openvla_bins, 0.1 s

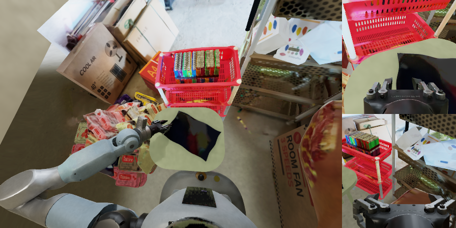R 657 47 358, -21 -45 87, 89 -46 -3, 104. L -9 51 836, 59 -20 78, 79 37 -50, 43. Camera 1330, -19 -37 -91

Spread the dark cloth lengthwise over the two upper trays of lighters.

128 128 128 128 128 128 255 129 128 130 128 128 128 102
